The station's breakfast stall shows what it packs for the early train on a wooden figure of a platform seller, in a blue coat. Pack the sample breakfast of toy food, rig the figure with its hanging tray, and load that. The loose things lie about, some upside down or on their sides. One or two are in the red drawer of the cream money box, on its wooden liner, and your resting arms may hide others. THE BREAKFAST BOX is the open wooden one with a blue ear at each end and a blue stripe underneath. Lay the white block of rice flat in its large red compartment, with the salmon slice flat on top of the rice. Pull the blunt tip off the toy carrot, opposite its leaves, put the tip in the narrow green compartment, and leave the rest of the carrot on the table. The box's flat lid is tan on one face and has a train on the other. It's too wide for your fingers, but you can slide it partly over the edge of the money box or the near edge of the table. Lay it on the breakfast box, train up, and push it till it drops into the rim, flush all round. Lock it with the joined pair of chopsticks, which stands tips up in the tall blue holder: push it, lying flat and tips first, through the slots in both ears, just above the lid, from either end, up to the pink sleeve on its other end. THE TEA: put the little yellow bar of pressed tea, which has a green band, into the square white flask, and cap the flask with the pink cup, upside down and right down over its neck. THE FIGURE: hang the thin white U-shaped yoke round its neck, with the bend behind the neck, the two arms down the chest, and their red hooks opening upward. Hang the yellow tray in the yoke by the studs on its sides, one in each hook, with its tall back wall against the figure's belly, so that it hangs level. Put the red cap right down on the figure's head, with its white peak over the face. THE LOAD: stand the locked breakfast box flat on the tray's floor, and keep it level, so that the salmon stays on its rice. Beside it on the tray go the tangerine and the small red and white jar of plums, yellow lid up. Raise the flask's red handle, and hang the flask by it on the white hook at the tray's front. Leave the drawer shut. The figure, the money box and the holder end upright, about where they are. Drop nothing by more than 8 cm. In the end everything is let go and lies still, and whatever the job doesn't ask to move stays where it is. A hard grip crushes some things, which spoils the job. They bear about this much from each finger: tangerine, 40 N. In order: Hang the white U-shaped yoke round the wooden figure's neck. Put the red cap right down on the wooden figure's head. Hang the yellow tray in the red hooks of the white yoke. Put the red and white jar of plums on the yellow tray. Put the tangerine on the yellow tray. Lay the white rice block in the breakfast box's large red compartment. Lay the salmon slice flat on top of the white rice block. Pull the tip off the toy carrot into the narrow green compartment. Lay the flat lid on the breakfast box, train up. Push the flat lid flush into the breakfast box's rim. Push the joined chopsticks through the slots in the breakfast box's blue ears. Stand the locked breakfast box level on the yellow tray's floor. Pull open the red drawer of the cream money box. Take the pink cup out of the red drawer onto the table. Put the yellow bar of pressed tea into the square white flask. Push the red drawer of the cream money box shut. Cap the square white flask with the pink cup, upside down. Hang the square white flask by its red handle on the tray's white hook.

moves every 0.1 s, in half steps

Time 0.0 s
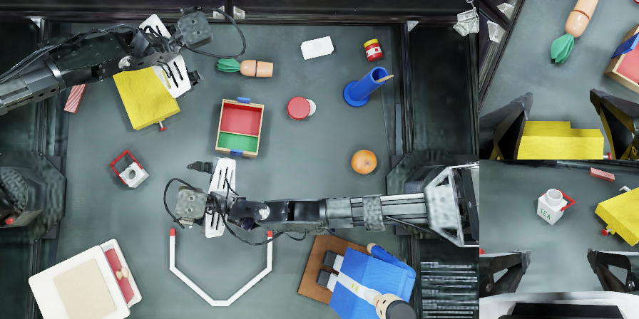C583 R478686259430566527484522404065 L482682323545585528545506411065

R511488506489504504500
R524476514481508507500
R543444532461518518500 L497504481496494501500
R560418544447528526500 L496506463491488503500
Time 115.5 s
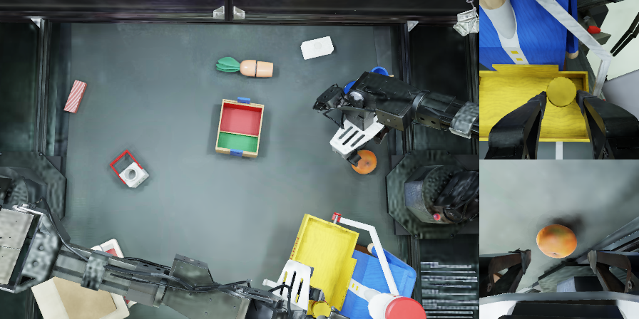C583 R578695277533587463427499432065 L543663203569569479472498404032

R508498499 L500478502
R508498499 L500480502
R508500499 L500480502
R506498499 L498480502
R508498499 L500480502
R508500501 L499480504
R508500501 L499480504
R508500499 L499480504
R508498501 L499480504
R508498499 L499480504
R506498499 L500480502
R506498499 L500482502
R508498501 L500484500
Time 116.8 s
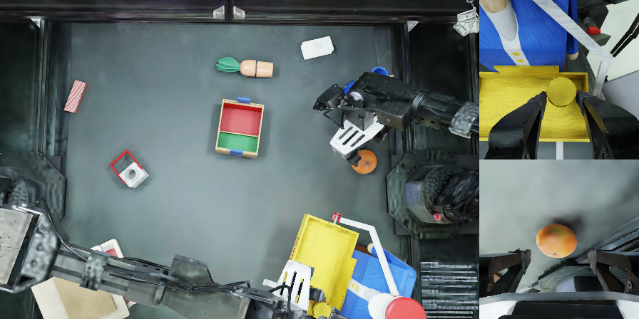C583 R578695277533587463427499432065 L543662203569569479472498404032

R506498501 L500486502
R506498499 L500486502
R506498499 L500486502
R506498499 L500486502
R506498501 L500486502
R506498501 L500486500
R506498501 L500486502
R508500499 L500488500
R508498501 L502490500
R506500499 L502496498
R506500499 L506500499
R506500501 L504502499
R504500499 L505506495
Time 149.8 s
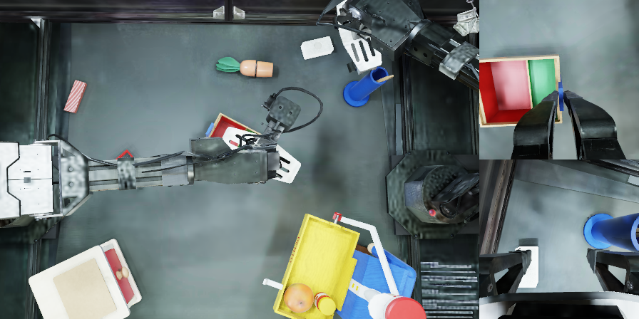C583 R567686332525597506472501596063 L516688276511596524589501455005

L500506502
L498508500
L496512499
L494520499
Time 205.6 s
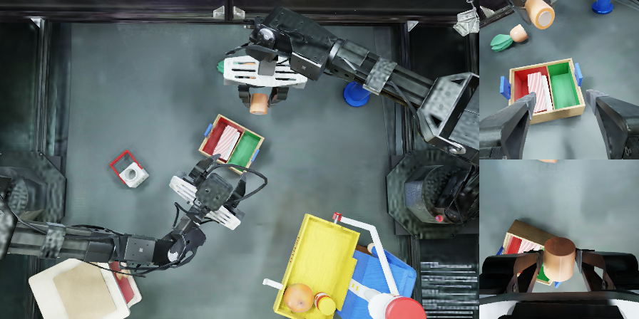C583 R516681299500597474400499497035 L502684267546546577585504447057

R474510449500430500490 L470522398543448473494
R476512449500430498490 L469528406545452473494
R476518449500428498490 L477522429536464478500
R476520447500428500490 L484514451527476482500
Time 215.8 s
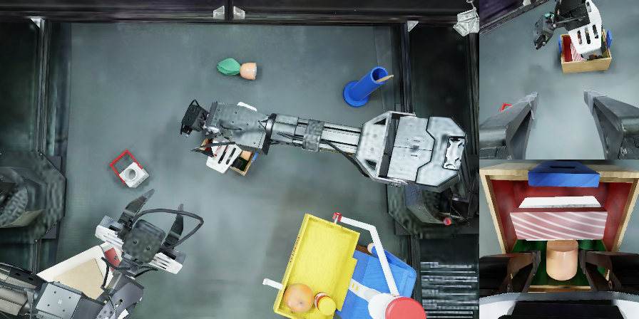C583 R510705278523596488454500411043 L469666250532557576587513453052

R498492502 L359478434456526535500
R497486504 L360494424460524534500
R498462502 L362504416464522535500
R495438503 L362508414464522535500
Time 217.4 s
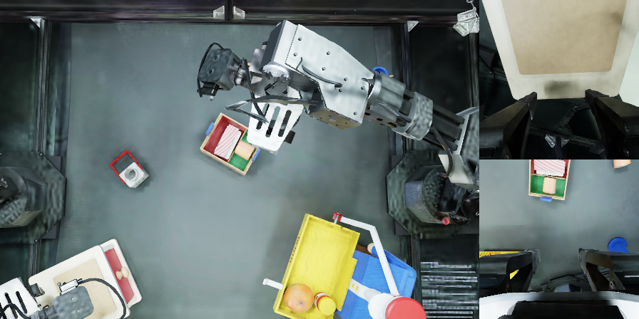C583 R526638283514599493467498406044 L418675199493600499545502411055

R648482559511480530500 L507502495
R649494555511478532500 L507502493
R649500557512472536494 L507500493
R644504558514468541494 L507500493
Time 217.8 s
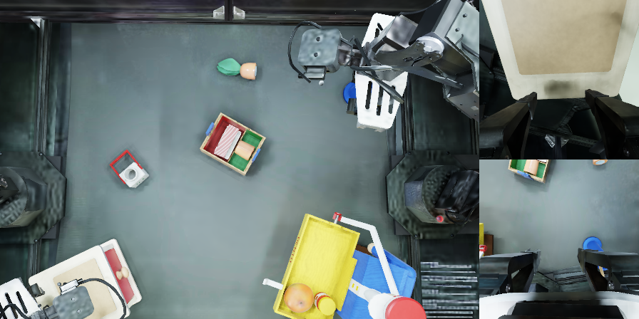C583 R553636293494600500486500401041 L418675199493600499545502411055

R636518563513464547494 L507500495
R630532572512464549500 L507502495
R617554578512464549500 L507502493
R606570582510464548500 L507500493
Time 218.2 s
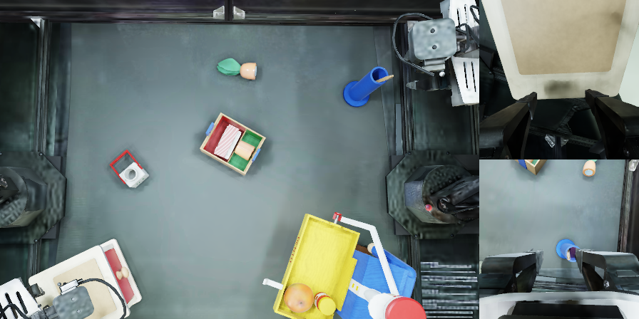C583 R577641306465594504515510402036 L418675199493600499545502411055

R567594560506476539500 L507502495
R537612536501488531500 L507502495
R508598513497492518500 L507502495
R499574506494498511500 L507500495
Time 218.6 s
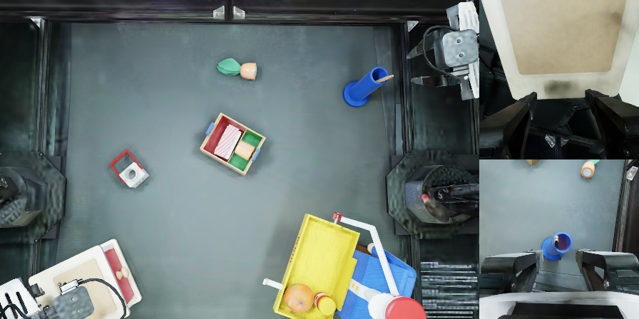C583 R584657312451587504523517404036 L418675199493600499545502411055

R496542501493500505500 L507502495
R498522502493502503500 L505502495
R498512502493502503500 L505502497
R498510502493502503500 L505500495
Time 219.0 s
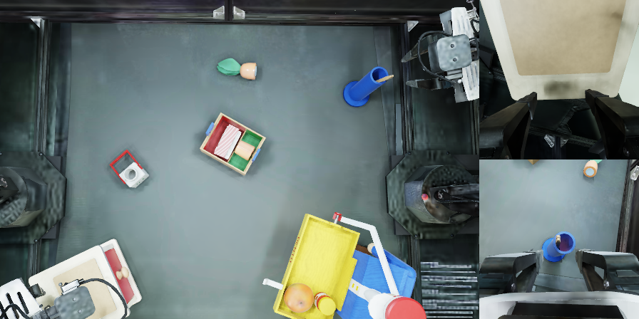C583 R584660312450586503524517404036 L418675199493600499545502411055

R500510502494504501500 L505500497
R500510502496504501500 L505500497
R500510502494502501500 L505500495
R498508502494502501500 L505500497
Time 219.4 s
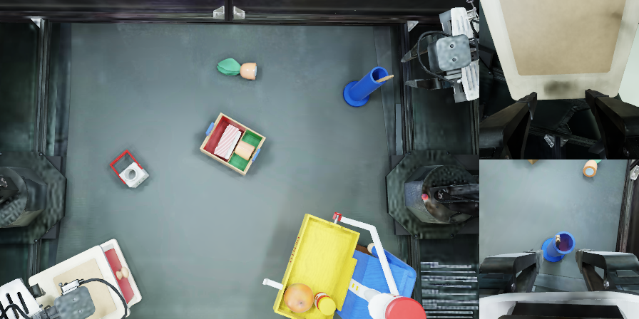C583 R584660312450586503524517404036 L418675199492600499546502411055

R500508502494502501500 L505500495
R500506502496502501500 L505500497
R500506502496502501500 L505500497
R500508502494502501500 L505500497
R500508502494502501500 L505500497
R500508502494502501500 L505502497
R500506502 L505500497
R500506502496504501500 L503500496
R500506502 L503500496
R500508502494502501500 L503500496
R500508502494502501500
R500508502494502501500
R500506502
R500506502
R500508502496502501500
R500506502
R500508502494502501500
R498508502496502501500
R500508502496502501500
R500508502494502501500 L500502500
R500508502494502501500 L500506500
R500508502494502501500 L498512500
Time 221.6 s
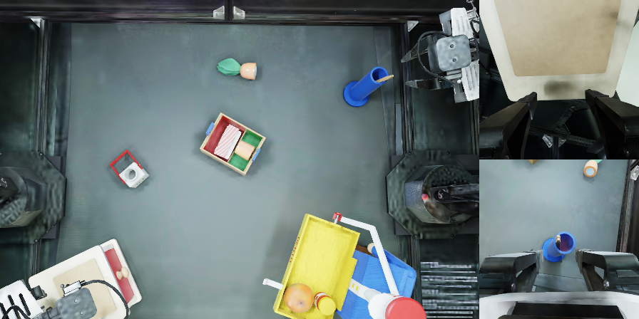C583 R584660312450586503524517404036 L419675198493600498546501411055

R500508502494502501500 L498516502
R500508502496502501500 L495518503
R500506502 L493520505
R499506504496502501500 L491522505
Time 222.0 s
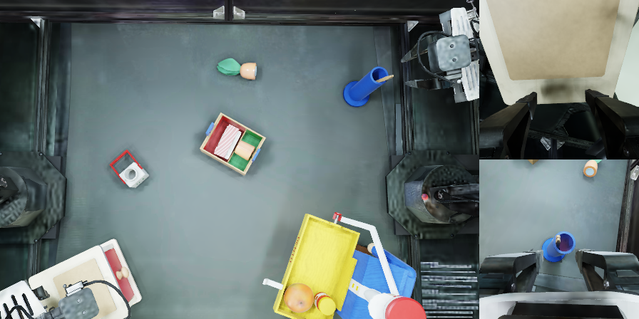C583 R584660312450586503524517404036 L419677197493600497546501411055

R500508502494502501500 L491520505
R500508502494502501500 L491520505
R500508502494502501500 L491522505
R500506502 L491518505
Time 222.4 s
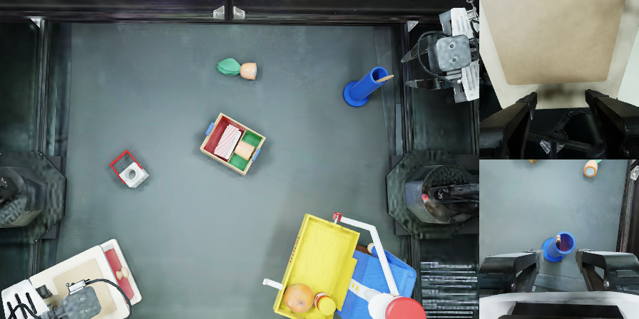C583 R584660312450586503524517404036 L419679197493600497546501411055

R500506502496502501500 L491518505
R500508502496502501500 L491520507
R499508504496502501500 L491518507
R499508504494504501500 L500500500500500500500
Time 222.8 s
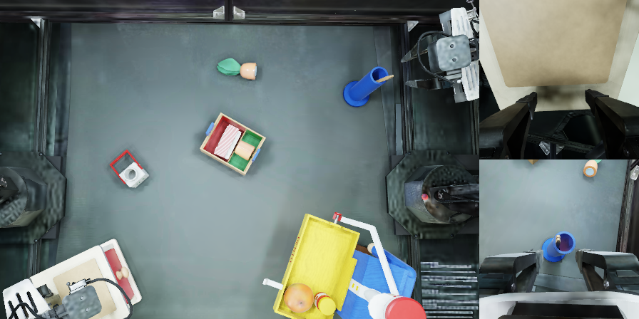C583 R584660312450586503524517404036 L419680197494600497546500411055

R500508502494502501500
R500508502494502501500 L500500502
R500506502496502501500
R500506502 L503498505
R500508502496502501500 L509498508
R500508502494502501500 L516498513
R500508502494502501500 L522500514504502503500
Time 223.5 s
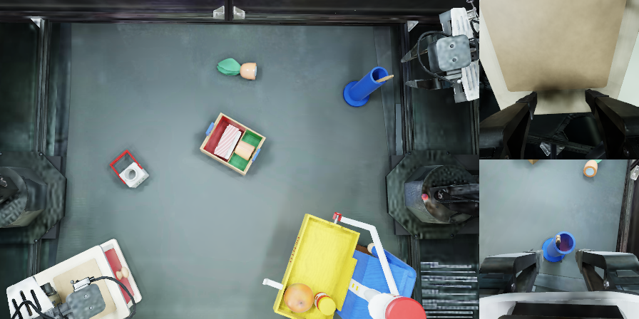C583 R584660312450586503524517404036 L421680198494600497546500411055

R500508502496502501500 L526500516
R500506502 L528500517
R500508502494504501500 L528500515
R498508502494502501500 L526500512
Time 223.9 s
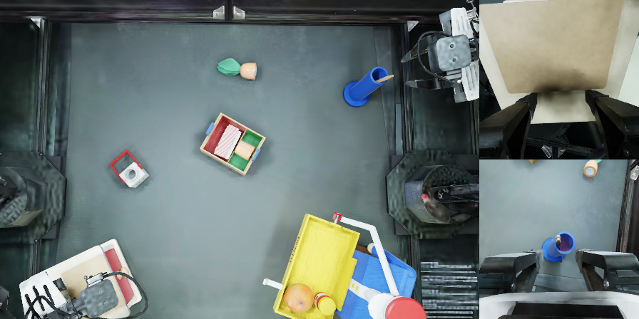C583 R584660312450586503524517404036 L426680200492600498545501411055

R500508502494502501500 L519500509
R500508502494502501500 L517500509
R500506502496504501500 L515500507
R500506502 L517500509
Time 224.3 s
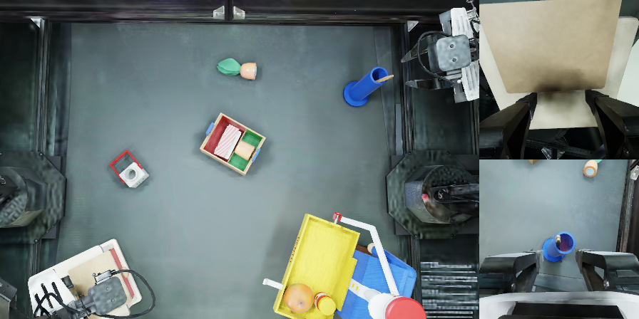C583 R584660312450586503524517404036 L429680201492600498546501411055

R500508502494502501500 L513500506
R500508502494502501500 L513500506
R500508502494502501500 L515500507
R500506502496502501500 L512500504
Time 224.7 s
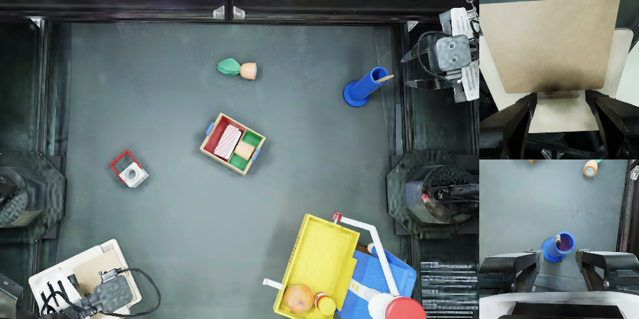C583 R584660312450586503524517404036 L431680202492600498545502411055

R500506502 L505500505
R500508502494502501500
R500508502494502501500
R500508502496502501500
R500506502
R500508502494502501500
R500508502494502501500
R498508502
R500508502496502501500
R500506502
R500508502496504501500
R500508502494502501500
R500508502494502501500
R498508502493502503500
R500506502
R498506502494502501500
R500506502
R500508502
R499506504
R499506504
R500506502
R499506504
R499506504
R499506504
R499506504 L496492497
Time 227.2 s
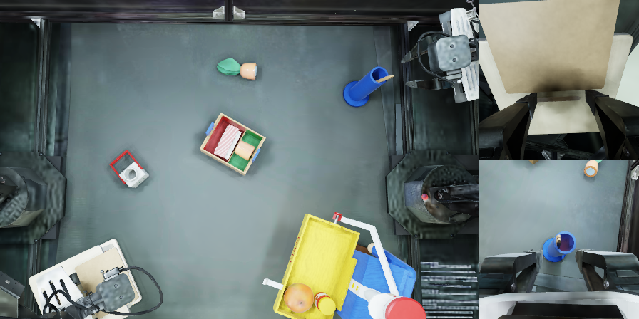C583 R584660312450586502524516404036 L432680203492600498546502411055

R499506504 L494484497
R499504504 L493456495498500498500
R499502504 L491432490
L499406494483510491500
